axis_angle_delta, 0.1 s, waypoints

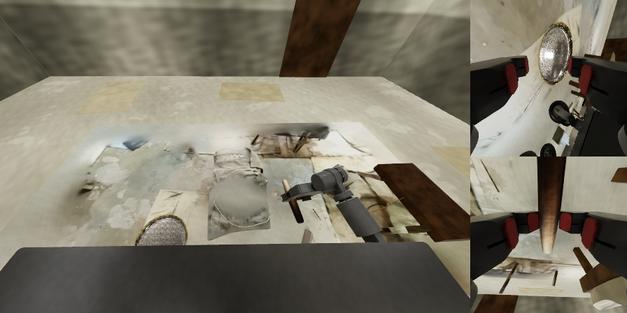R 580 -391 168, 27 4 -96, -14 99 0, 24. L 217 553 114, 63 -43 -64, 52 -37 76, 106. Base. Camera 137 -1 1061, 67 -3 -74, -2 -100 2

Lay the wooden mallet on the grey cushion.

right position: -0.2 0.2 2.3; rotation: -0.71 0.35 0.61 0.7; gripper: 1.5
left position: 0.0 0.0 -0.1; rotation: -0.50 -0.20 -0.85 0.7; gripper: 10.6
base: 0.0 0.0 0.0
